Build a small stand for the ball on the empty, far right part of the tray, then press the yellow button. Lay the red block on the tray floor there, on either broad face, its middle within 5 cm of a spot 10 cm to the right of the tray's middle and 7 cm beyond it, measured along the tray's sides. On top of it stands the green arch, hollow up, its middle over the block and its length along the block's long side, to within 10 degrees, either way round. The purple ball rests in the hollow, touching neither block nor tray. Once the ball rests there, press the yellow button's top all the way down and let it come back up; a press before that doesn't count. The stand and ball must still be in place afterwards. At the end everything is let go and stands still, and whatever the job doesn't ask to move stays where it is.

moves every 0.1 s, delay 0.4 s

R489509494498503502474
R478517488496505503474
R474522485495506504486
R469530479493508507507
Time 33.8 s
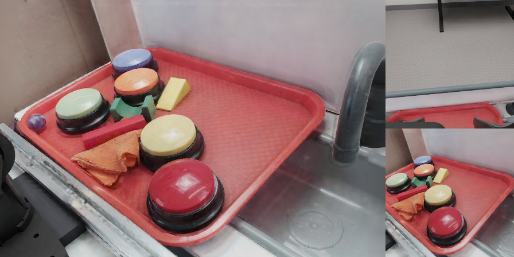C539 R498519371557564552567500426074

R469536476491511508500
R465541473489512510500
R463542471488512510500
R464541469488513510500
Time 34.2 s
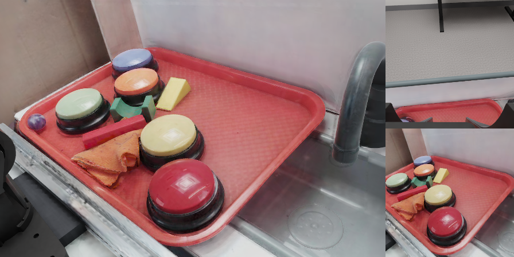C539 R492520370558563551566500425049

R465540468489514509500
R465540467488514509500
R465540467488514508500
R465539467488514508500
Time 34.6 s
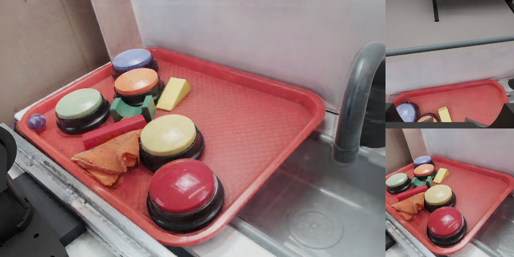C539 R482528365557570543561499421047

R465538467488514508500
R468536467489514507500
R472532469489514506500
R477528471490513505500
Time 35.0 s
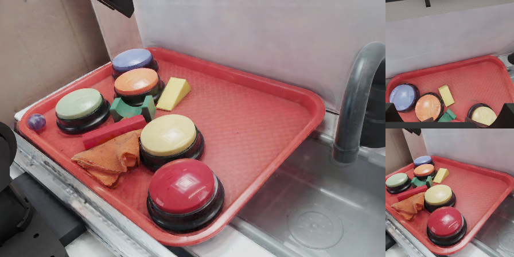C539 R471537360555576533554497416047

R482523474491511504500
R485521477492510503500
R487519479493508502500
R489517481493507502500
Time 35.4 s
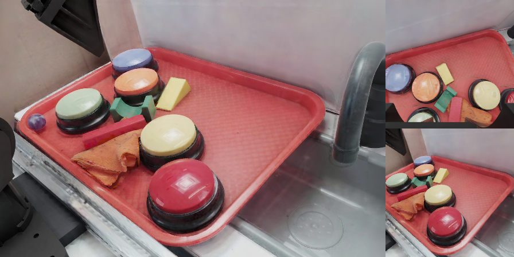C539 R461546354552582523548494412047

R491515482493506501500
R493513483493506501500
R493514483493505501500
R494514483493505501500
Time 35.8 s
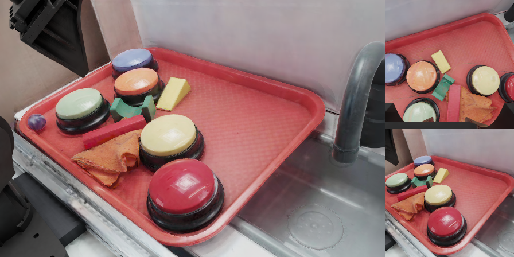C539 R456550351551584517542493410047

R494514483493504501500
R496512485493503500500
R498510487494502500500
R500509488494502500500
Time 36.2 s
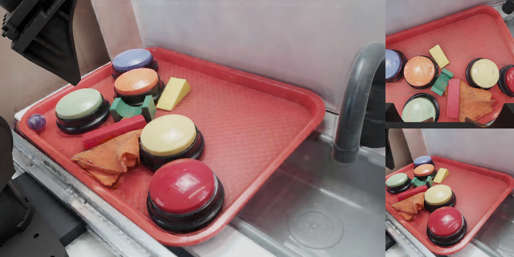C539 R453551349550585515539493408047

R500509488494502500500
R500509488494502500500
R500509488494501500500
R500507489494501500500
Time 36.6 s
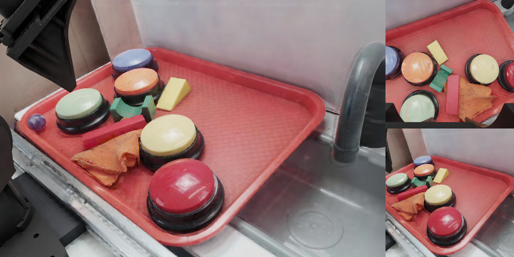C539 R452552349550586513538492408047

R501504493496501499500
R501501497
hold
hold
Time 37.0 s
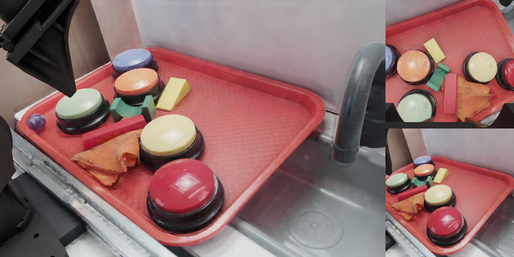C539 R452554347550586510537490408047

hold
hold
R501511502499501505500
R502522504497502510500
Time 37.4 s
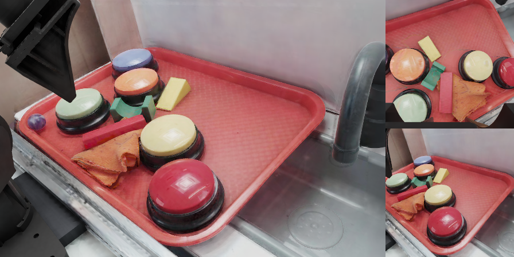C539 R452554345550586508536487408047

R502531505497503514500
R500531508499501516500
R498520512503498512500
R497516513505496508500
R497514512505496505500
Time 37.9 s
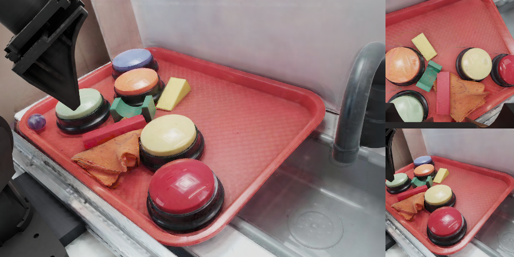C539 R453558344547588501533484407047

R498514509504497503500
R499513507503498503500
R501510508504498502500
R501509508504498502500
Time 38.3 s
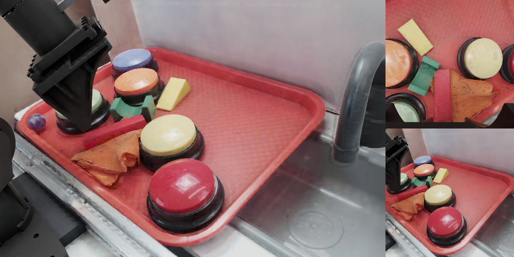C539 R453566344538593498532485406047

R501508508504498501500
R501508507503498501500
R501508507503498501500
R501506506503498501500
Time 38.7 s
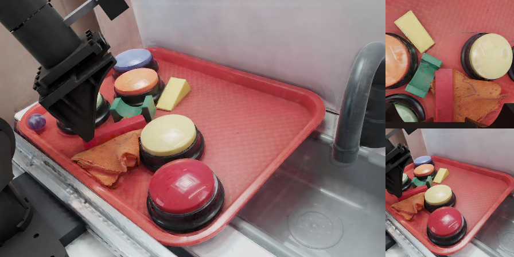C539 R453570344536593498533486407047

R501504506503498501500
R501501507503499501500
R500500507503499501500
R500500506502499502500
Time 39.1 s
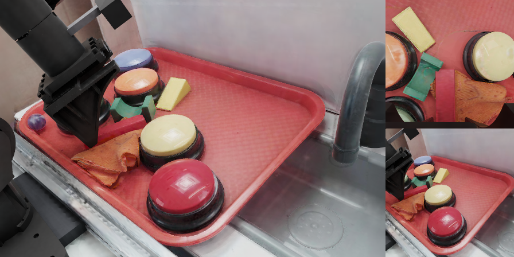C539 R453573344536593499533486407047

R500500506502499502500
R500500505
R500499504
R500498503
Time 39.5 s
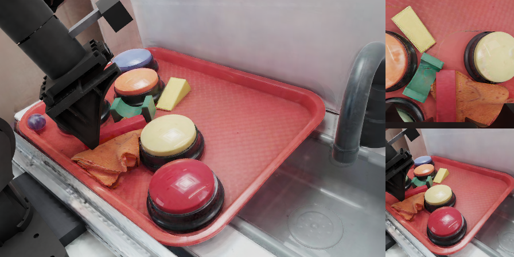C539 R453573344537593500533487407047

R500498502
R501498502
R501498502
R501498502
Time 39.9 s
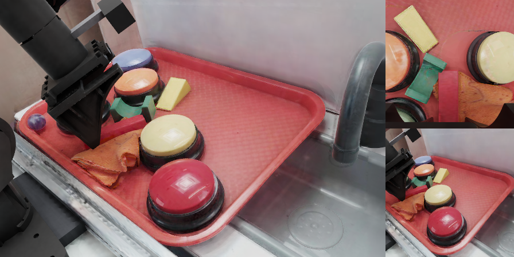C539 R453574345535594501534488407047

R501498502
R501498502
R501498501
hold
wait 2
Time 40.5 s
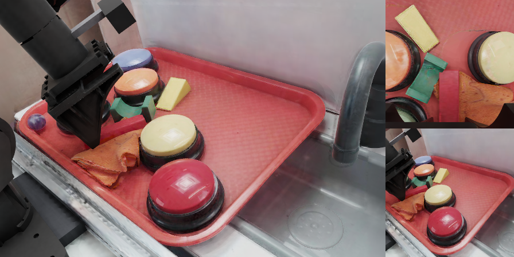C539 R453574345535594501534488407047

R500500500500500499492
R500500500500500499492
R500500500500500500483
R501500499500500499483
R500500499500500499483
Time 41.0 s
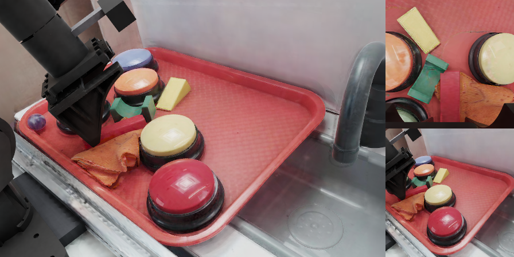C539 R453573345535594502534489407045

R500500500500500500483
R501500499500500500483
R501500499500500500492
R500500500500500500492
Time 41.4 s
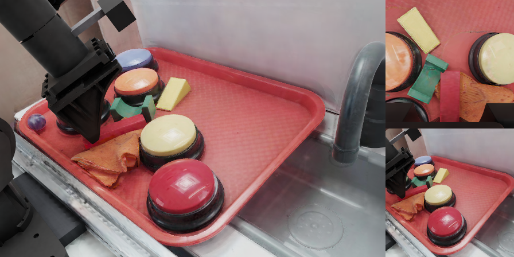C539 R453573346535594502534489407027

R497486500500500500492
R493471500
R512462499502504500490
R531462496502507501490
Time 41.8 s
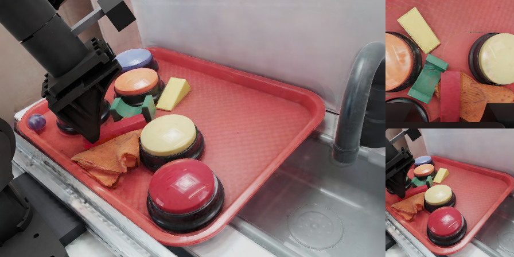C539 R453573346535594502534489407026

R542478490500509502490
R540492490498504504490
R536502494499499505490
R528503500501497504490
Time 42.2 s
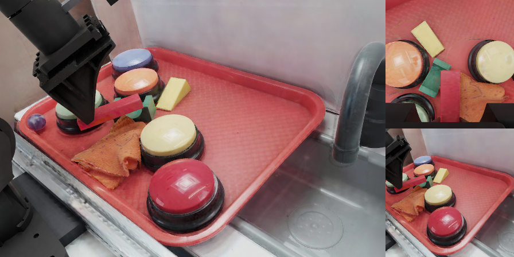C539 R456564347537593505532492406026

R533501505503497502490
R538499507504498501490
R545500507505500501490
R537500506505499500490
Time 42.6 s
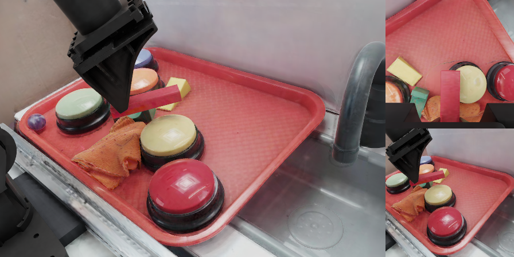C539 R469561343535594499519491402026

R536505507505499500490
R536509506505499500490
R538512506504501501490
R530509505504500500490
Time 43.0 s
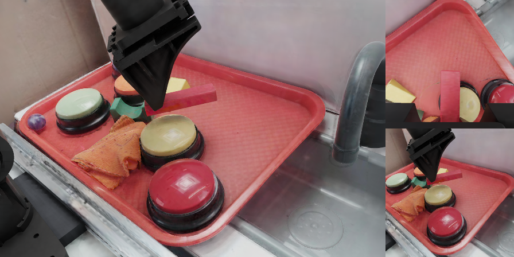C539 R481561342533594499516493402026

R522511507504500499490
R516514507504499499490
R513518506503500500490
R511520504503501501490
